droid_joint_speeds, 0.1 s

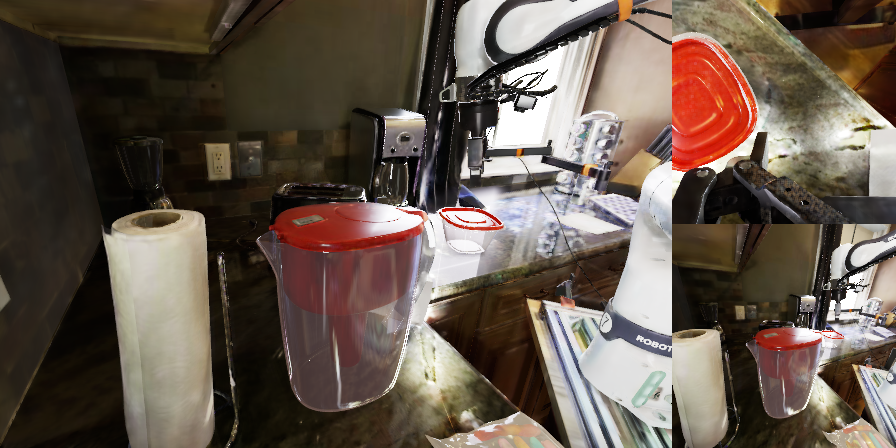R joints -11 -36 -12 -146 -14 104 -12, 291 -169 234, -16 -8 -98, 6 99 -9, 88. Camera 328 607 399, 33 -87 -36, -93 -37 3

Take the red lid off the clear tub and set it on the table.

[-0.33, 0.29, -0.22, -0.01, 0.05, 0.46, 0.67, 0.00]
